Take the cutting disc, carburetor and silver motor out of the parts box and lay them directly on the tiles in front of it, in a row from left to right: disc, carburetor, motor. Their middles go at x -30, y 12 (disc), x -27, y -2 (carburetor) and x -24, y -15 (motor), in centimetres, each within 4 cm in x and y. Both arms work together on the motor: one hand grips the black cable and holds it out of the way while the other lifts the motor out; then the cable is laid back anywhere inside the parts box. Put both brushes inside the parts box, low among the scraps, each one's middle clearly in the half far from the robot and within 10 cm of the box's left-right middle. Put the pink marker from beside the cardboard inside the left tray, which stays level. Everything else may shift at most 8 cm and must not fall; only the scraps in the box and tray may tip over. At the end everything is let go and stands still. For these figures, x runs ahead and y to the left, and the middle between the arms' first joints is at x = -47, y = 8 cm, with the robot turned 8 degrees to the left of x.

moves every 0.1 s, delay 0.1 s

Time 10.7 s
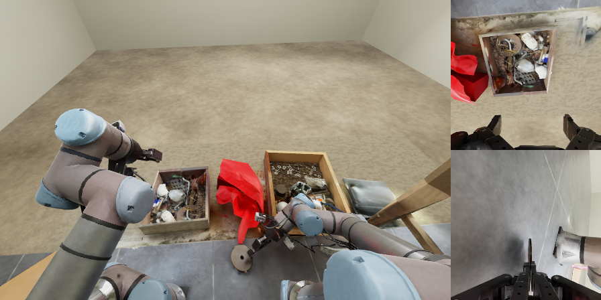C546 R523717308430557457451418470003 L430628361501588548400500501087

R500518500500500500514
R500519499500500500511
R500519499500500500526
R500520499499500500525
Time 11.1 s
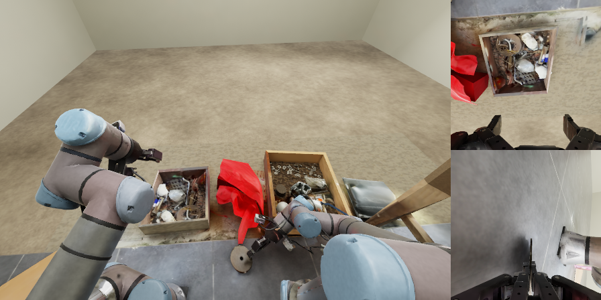C546 R523721308430557457451418469006 L430628361501588548400500501087

R505515503499500500522
R511511506499500500513
R515507509500500500508
R516504510
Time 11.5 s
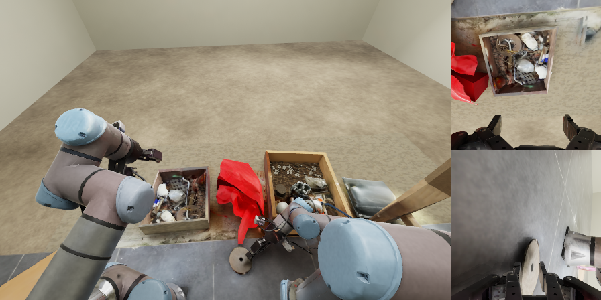C546 R524725308430557457451418470029 L430628361501588548400500501087

R517499511500500500506
R518495511500500500506
R518491512500500500506
R517490511500500500506
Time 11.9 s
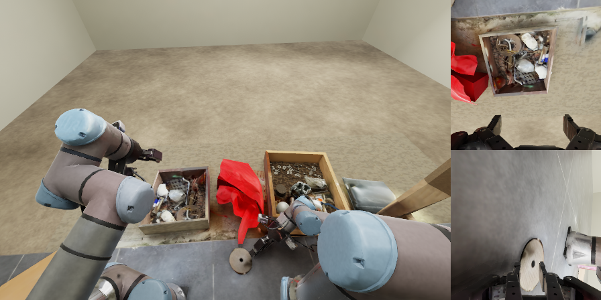C546 R528725310430557457451418470031 L430628361501588548400500501087

R514471509500500500525
R511453506500500500522
R516438504500500499525
R522428502500500499524
